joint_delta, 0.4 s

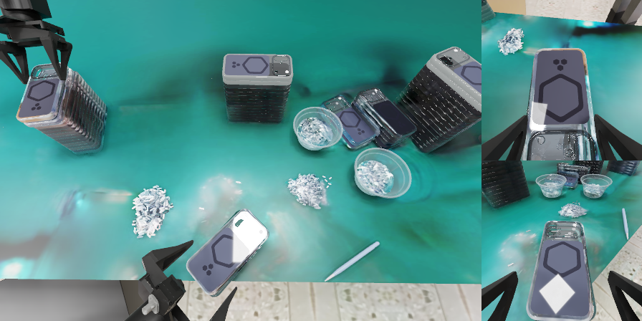R joints -18 2 17 -68 -6 4 22, 560 -75 99, 84 29 -45, 33 -94 0, 98. L joints 72 -48 -111 45 -24 -49 80, 414 405 164, -25 -68 -69, -94 34 1, 70. Camera 606 -110 512, 20 40 -90, 89 -46 -1

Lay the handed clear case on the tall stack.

R505484495507515464492502 L500498502502503497496530
